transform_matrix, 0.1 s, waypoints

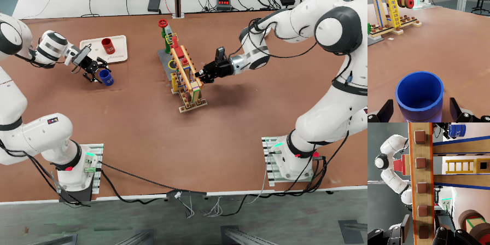R 320 -76 211, -29 96 0, -3 -1 -100, 41. L 471 430 39, -44 -74 -50, -85 53 -3, 86. Camera -257 11 1030, 39 -1 -92, -5 -100 -1
right matrix: 0.956 -0.032 -0.292 0.320 0.292 -0.014 0.956 -0.076 -0.035 -0.999 -0.004 0.211; gripper: 0.041
left matrix: -0.288 -0.848 -0.444 0.471 -0.416 0.529 -0.740 0.430 0.863 -0.028 -0.505 0.039; gripper: 0.086

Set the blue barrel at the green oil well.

right matrix: 0.956 -0.036 -0.292 0.320 0.292 -0.016 0.956 -0.076 -0.040 -0.999 -0.005 0.212; gripper: 0.040
left matrix: -0.257 -0.854 -0.452 0.471 -0.426 0.520 -0.740 0.431 0.868 0.002 -0.497 0.039; gripper: 0.082
